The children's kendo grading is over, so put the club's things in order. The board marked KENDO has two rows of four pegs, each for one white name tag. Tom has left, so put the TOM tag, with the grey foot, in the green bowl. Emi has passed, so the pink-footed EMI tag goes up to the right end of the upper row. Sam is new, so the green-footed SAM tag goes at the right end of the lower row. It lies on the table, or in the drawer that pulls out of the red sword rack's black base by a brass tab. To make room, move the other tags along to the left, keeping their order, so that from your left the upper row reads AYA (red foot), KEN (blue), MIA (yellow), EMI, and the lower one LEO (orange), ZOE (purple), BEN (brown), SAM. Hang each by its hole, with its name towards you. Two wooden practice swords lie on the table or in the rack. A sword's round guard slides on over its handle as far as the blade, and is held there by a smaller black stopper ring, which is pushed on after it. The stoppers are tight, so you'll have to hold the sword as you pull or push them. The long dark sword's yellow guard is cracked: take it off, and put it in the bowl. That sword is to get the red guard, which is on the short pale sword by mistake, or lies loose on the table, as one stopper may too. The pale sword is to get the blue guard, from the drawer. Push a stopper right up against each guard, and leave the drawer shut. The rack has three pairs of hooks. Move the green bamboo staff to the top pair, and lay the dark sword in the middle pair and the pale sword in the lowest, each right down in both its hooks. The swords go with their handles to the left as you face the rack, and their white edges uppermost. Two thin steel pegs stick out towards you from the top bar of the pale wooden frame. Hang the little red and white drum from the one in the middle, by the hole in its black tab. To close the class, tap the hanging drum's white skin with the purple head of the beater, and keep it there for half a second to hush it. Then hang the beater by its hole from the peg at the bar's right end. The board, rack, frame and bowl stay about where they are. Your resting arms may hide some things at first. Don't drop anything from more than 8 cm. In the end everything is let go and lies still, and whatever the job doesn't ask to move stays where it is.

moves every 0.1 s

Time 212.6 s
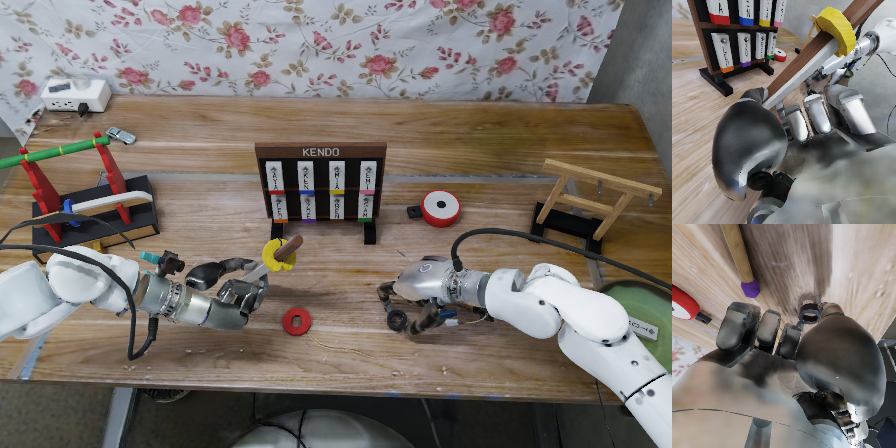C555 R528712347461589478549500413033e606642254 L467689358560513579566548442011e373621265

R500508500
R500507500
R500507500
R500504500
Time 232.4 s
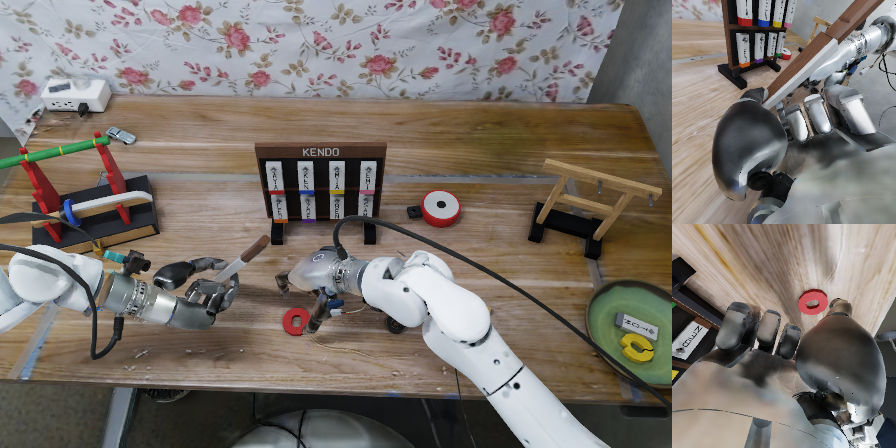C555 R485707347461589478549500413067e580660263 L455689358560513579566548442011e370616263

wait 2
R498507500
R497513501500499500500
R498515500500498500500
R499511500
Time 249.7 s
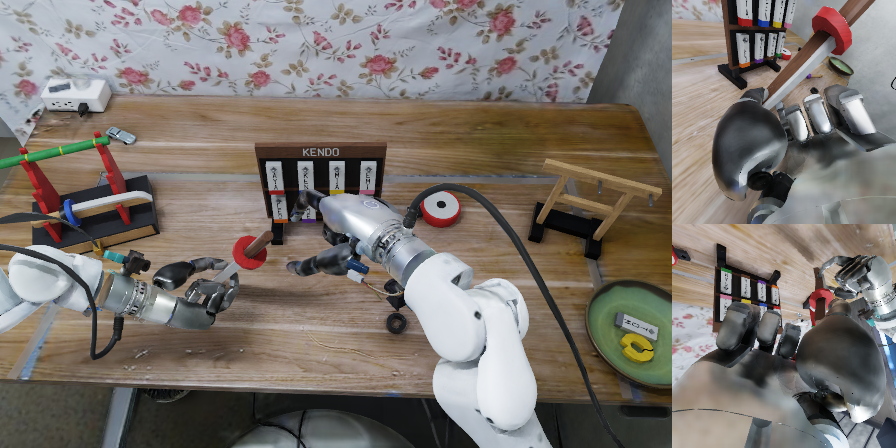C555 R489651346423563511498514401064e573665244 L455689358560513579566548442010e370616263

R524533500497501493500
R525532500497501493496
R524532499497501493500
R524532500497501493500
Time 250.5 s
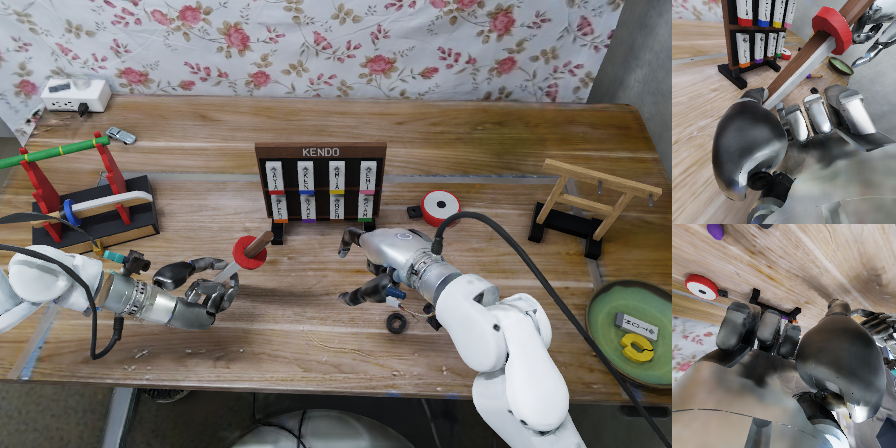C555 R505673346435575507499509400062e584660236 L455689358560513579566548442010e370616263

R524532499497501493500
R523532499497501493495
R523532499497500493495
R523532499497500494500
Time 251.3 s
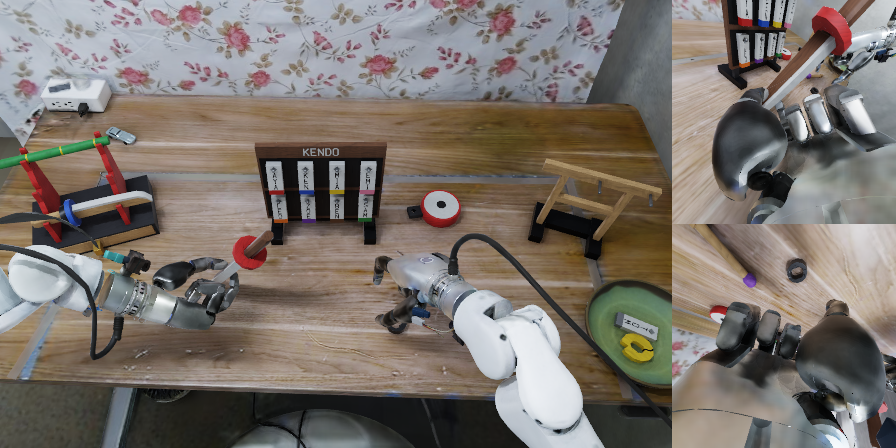C555 R521695346448585503499503400057e590656233 L455689358560513579566548442010e370616263

R515521499498501496500
R509512499499500497500
R507509499499500498500
R507509500499500498500
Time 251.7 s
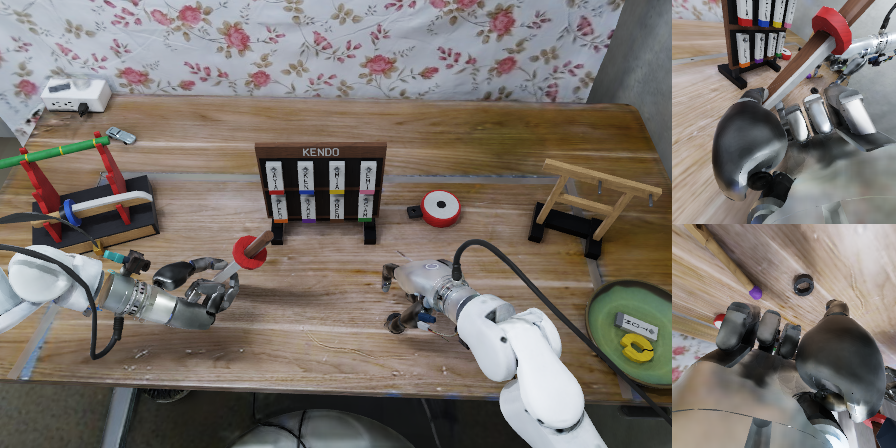C555 R524700346451587502499502400057e591655232 L455689358560513579566548442010e370616263

R508510500
R507508500500500498500
R506507499
R505507499499500498500
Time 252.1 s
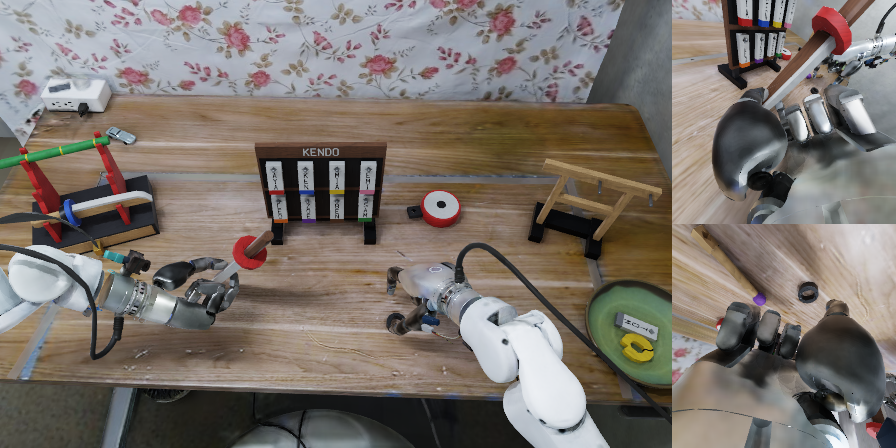C555 R527703346453588502499501400057e592655232 L455689358560513579566548442010e370616263

R505508499
R505507500499500498500
R502504500
hold
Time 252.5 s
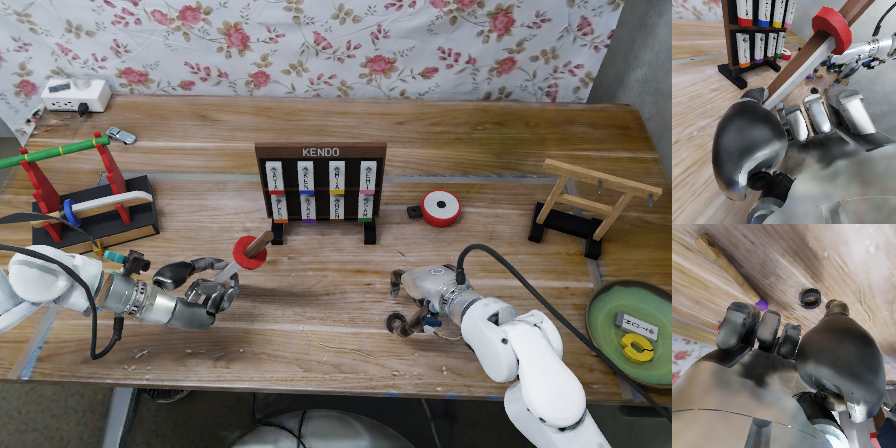C555 R528705346455589500499500400057e592655233 L455689358560513579566548442010e370616263

hold
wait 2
R501508500
R501514500
R501517500
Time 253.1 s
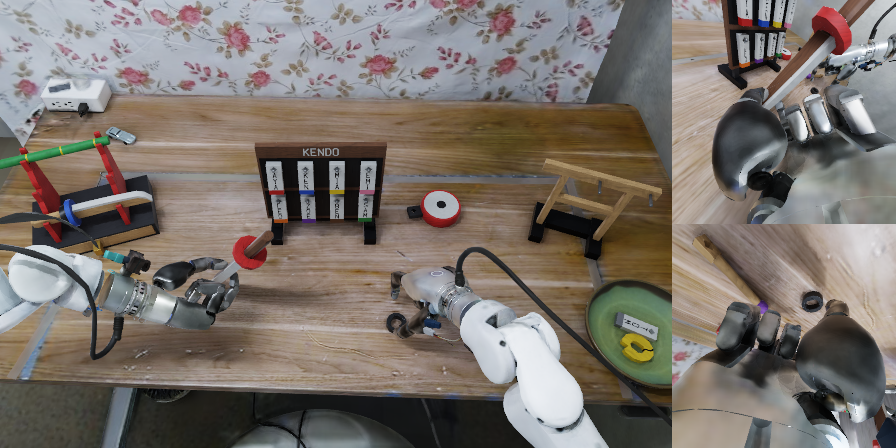C555 R529708347455589501499500400057e592655233 L455689358560513579566548442010e370616263

R500511499
R499508499
R499507500
R499509500
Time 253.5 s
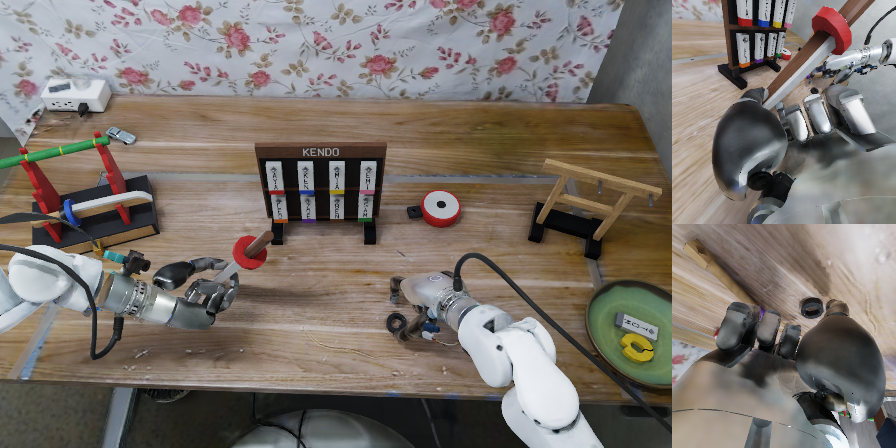C555 R529712347455589500499500400057e592655232 L455689358560513579566548442010e370616263

R500508500
R500508500501501501500
R500508500
R499507498
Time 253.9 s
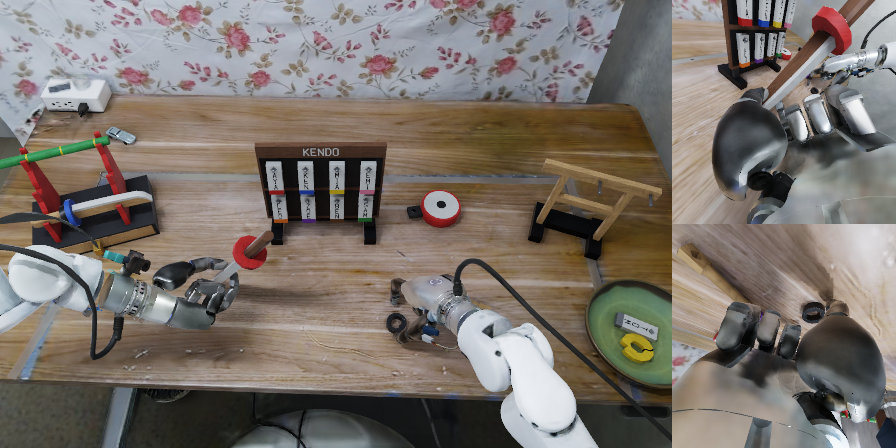C555 R529715347454589502498501400057e591655232 L455689358560513579566548442010e370616263

R499503498499500500461
R499500499500499500461
R499500500500500500486
R499500501500500500487
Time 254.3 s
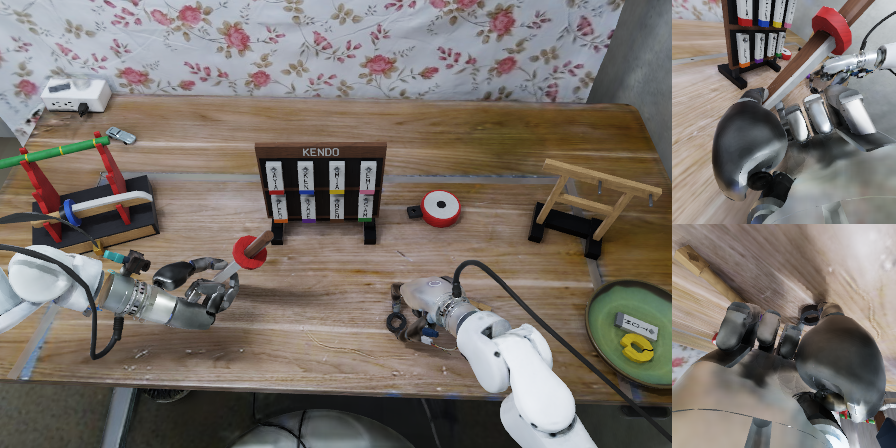C555 R529715347455589501498500400033e591655232 L455689358560513579566548442010e370616263

R499500500500500500487
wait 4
R500485500
R500470500
R493455503502500503490
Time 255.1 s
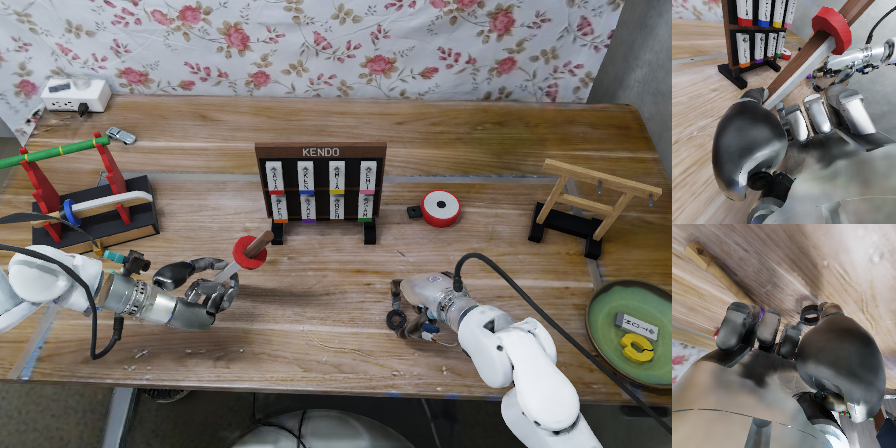C555 R528709346454589500499499400033e591655232 L455689358560513579566548442010e370616263

R486450503503500505490
R477448502505500508490
R471447502506500510490
R468449500505499510490
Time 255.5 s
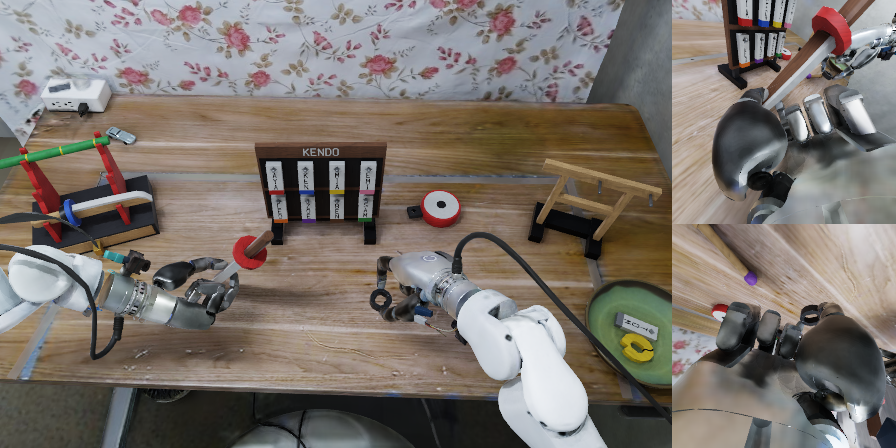C555 R520692346446584504498504400033e590656232 L455689358560513579566548442010e370616263

R468449500505499510490
R466448501506499511490
R466448500506499511490
R466448499505499511490
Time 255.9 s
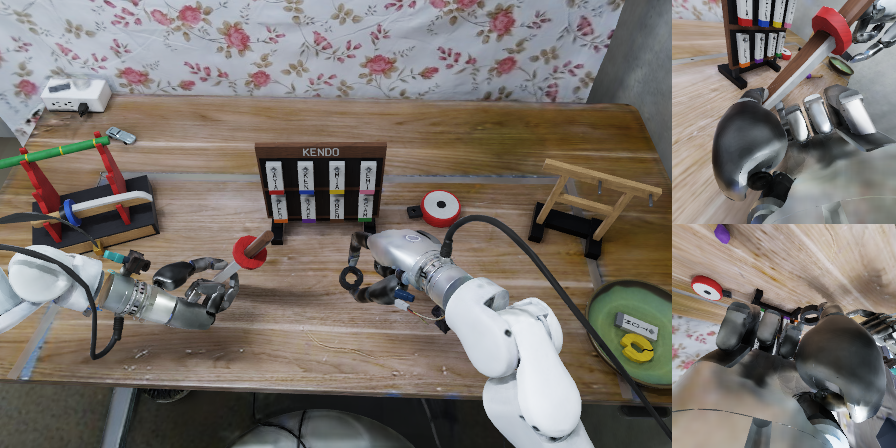C555 R506670345433574509498510401033e584660234 L455689358560513579566548442010e370616263

R466448500505499510490
R466448500505499510490
R465447500506499511490
R465447500506499511490
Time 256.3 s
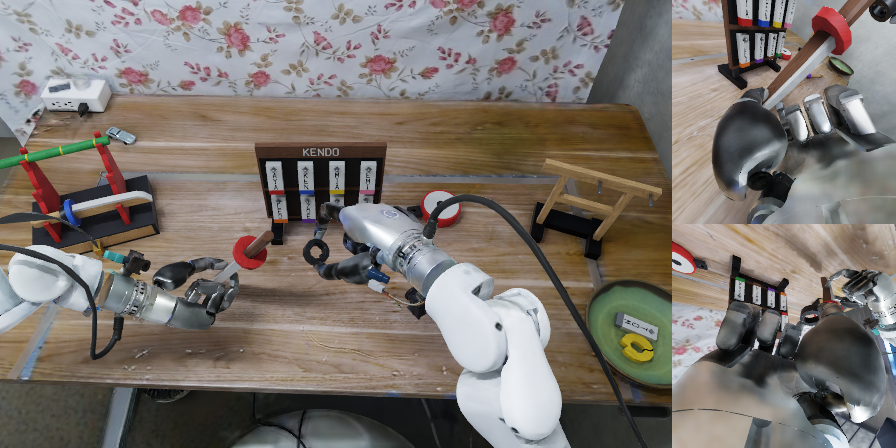C555 R495653345425565512497515401033e577663239 L455689358560513579566548442010e370616263

R466449499505499511490
R475467500504499507490
R485485500502499504490
R491496501
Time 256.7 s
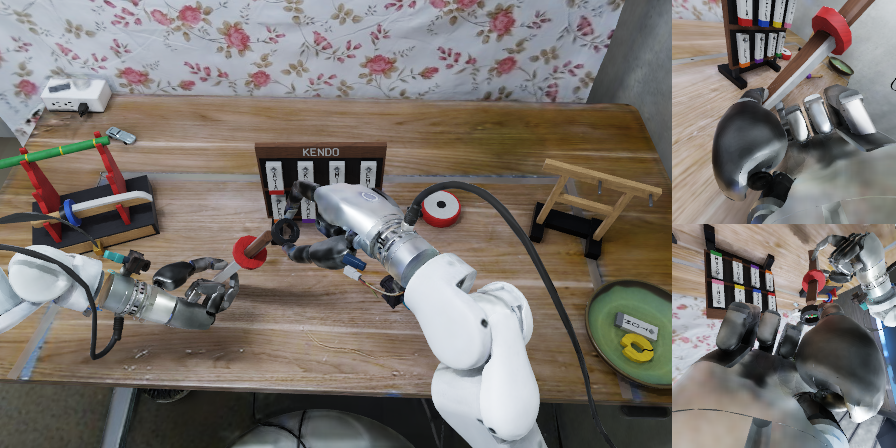C555 R485640345418556514496520402033e570666245 L455689358560513579566548442010e370616263

R492499502501500502490
R492499502
R494501500
R497500500
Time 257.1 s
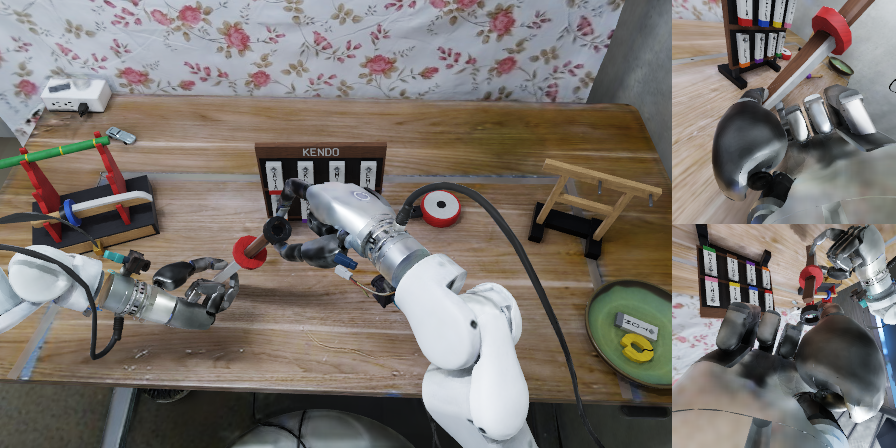C555 R483640345418555515496521402033e568666245 L455689358560513579566548442010e370616263

hold
hold
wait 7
R499503502499500500490
R498506503498500500490
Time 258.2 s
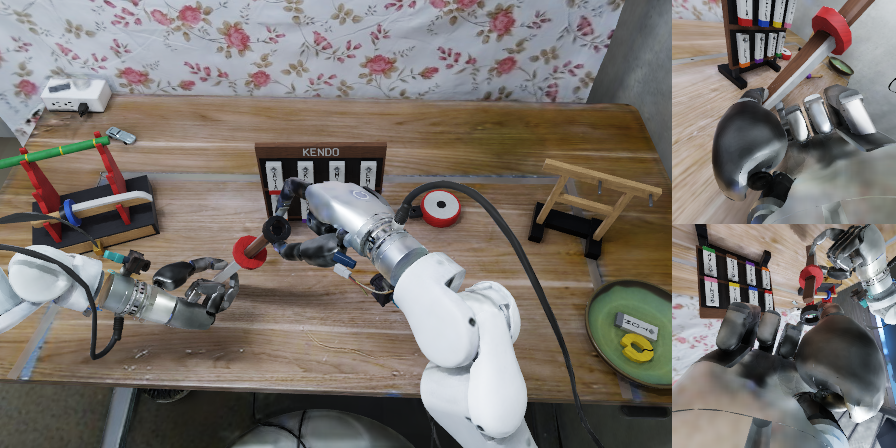C555 R482641346418555514496520402033e568666245 L455689358560513579566548442010e370616263

R499505502
R499504502498500500490
R498505503
R498504503498500500490
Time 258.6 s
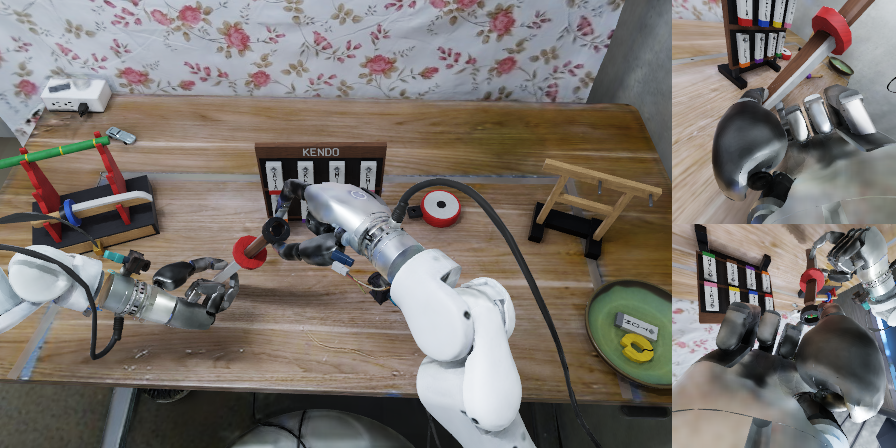C555 R482643347418555513496517402033e567666246 L455689358560513579566548442010e370616263

R498504503
R498504503498500500490
R499504502
R498504503498500500490
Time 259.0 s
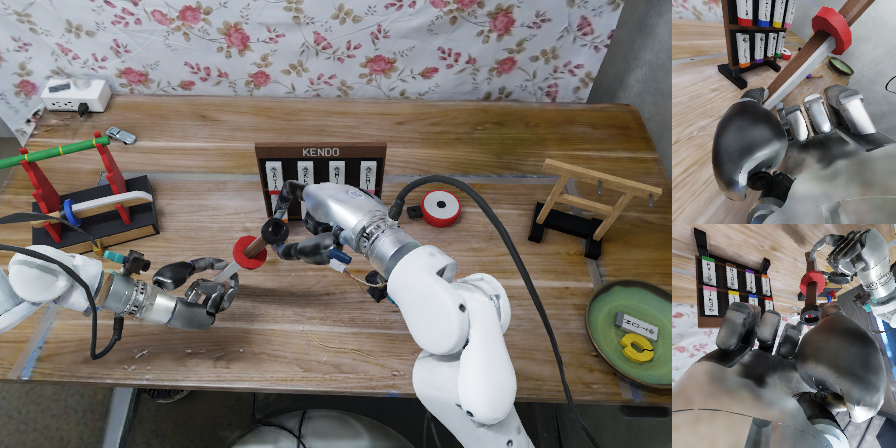C555 R481645348418556512496514401033e566666248 L455689358560513579566548442010e370616263

R498505504
R498503503499501500490
R498504501
R496505501
